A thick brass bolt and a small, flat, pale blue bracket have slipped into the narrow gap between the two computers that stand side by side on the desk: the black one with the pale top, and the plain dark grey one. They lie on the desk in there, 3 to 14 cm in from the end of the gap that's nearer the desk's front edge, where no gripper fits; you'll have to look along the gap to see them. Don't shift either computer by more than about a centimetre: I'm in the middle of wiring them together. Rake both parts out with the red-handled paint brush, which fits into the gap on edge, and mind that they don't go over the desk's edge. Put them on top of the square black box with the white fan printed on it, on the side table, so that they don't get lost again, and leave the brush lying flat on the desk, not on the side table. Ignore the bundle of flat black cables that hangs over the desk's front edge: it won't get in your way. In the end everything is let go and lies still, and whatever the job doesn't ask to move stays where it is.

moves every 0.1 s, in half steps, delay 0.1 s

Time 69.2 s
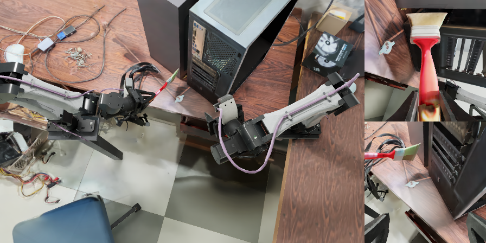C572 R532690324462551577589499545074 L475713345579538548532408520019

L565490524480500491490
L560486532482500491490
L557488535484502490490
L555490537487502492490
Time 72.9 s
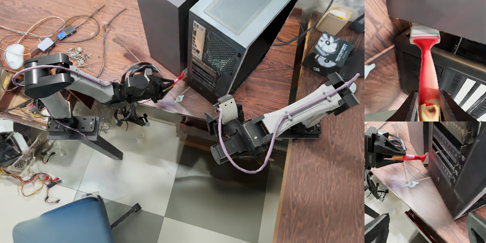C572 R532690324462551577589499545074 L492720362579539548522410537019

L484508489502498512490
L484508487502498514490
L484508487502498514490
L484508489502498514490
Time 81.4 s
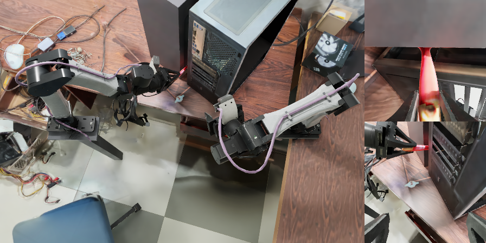C572 R532690324462551577589499545074 L498715369578538549540409506019

L504550487498510514490
L504542487498508512490
L504538487498508511490
L504536487498508511490
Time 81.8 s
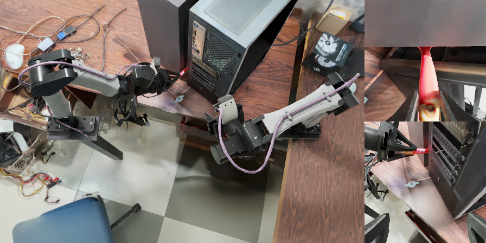C572 R532690324462551577589499545074 L498717369578539549542409505019

L504536487498508511490
L504536487498508511490
L502530488497506509490
L502518489497506505490
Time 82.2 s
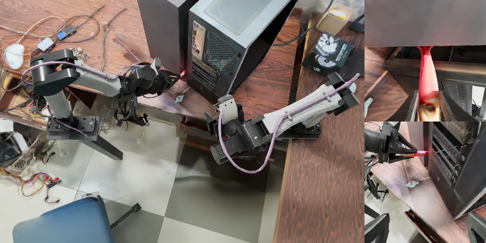C572 R532690324462551577589499545074 L498720369577542548545411505019

L502508489496504503490
L503504491
L503502491
L503500493
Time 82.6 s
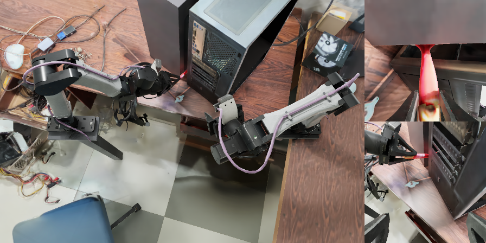C572 R532690324462551577589499545074 L497722368577544547547412505019

L503498495
L504496497
L504496497
L504496497
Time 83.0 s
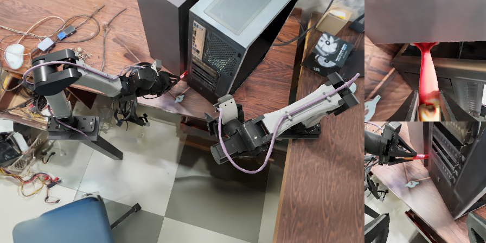C572 R532690324462551577589499545074 L497722368577544546547412505019

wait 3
L500504502500500498490
L502512502501500496490
L502520500
L500526498
L496518499500500498490
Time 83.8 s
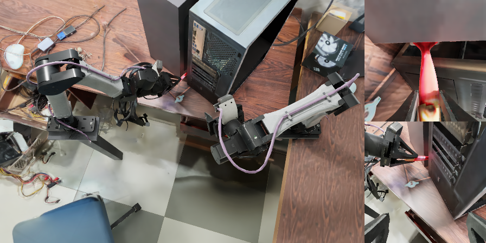C572 R532690324462551577589499545074 L499724368578543546546411505019

L489516498
L485514492
L480514487
L475514482
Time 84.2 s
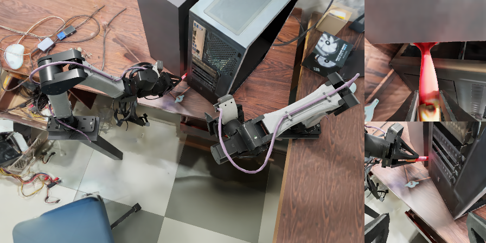C572 R532690324462551577589499545074 L499724368578542547545411505019

L472514480
L470512477
L468512477499498506490
L463512476497496507490
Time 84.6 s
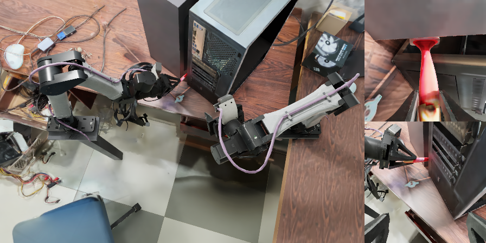C572 R532690324462551577589499545074 L497724366579541546544410504019

L463512476497496507490
L461512476497494505490
L461512476499494504490
L461512476499494504490
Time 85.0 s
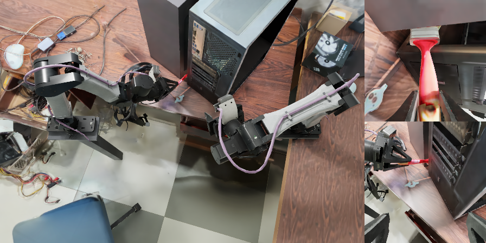C572 R532690324462551577589499545074 L495724362579541547544410504019

L460512476497494505490
L460512476497494505490
L460512476497494505490
L462512478497492505490
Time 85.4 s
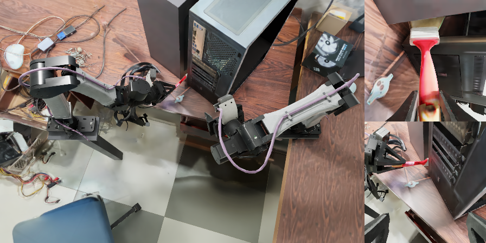C572 R532690324462551577589499545074 L492724358578541547544410504019

L462512478497492505490
L462512480497492505490
L460512480497492505490
L461510482496492503490
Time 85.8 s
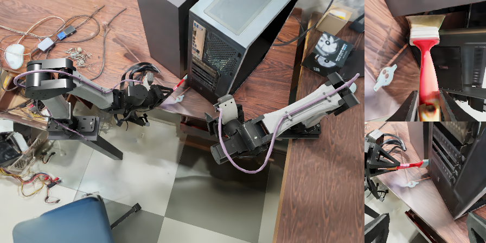C572 R532690324462551577589499545074 L489724354578540548543410506019

L462510482496490501490
L463508484493490497490
L463506484489490494490
L461504486486490490490
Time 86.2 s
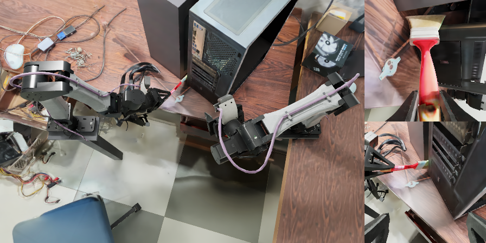C572 R532690324462551577589499545074 L487724351578539549541409509019

L461506486486488490490
L461506486486488490490
L461506486487490492490
L459506487489490494490
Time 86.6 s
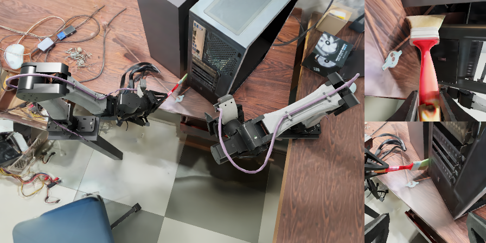C572 R532690324462551577589499545074 L484723348579537549534407516019

L459506487489490494490
L459510485491490497490
L459510485494492499490
L459510485494494503490
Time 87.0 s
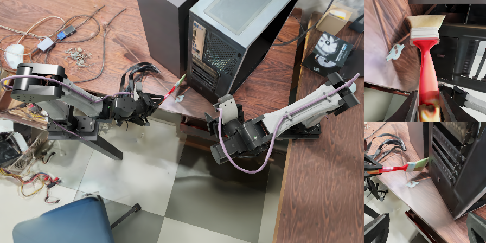C572 R532690324462551577589499545074 L481723345579536549530407520019

L457510485497496507490
L460494491500498510490
L465480498500500512490
L466456504501502506490
